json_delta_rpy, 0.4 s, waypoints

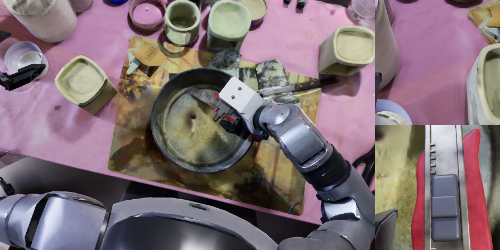R 246 -38 40, 20 48 -85, 92 -40 -2, 55. L 232 338 180, 68 -41 -61, -49 -87 4, 81. Camera 82 14 729, 16 4 -99, 23 -97 0

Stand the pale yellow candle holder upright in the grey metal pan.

{"right": {"position": {"x": -13.0, "y": -35.1, "z": 62.5}, "rotation": {"roll": 10.7, "pitch": -5.2, "yaw": -2.4}, "grip": 0.69}, "left": {"position": {"x": 0.0, "y": -0.1, "z": 0.1}}}
